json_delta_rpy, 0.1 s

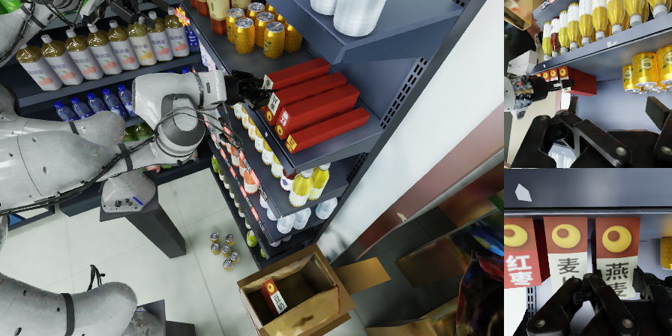R 532 187 62, 93 21 -30, -21 98 0, 41. L 287 423 158, 77 -37 -52, 43 90 -1, 88. Camera 353 -344 545, 13 52 -85, 97 -24 0

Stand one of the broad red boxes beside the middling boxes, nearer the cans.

{"right": {"position": {"x": -4.0, "y": -3.3, "z": 1.3}, "grip": 0.57}}
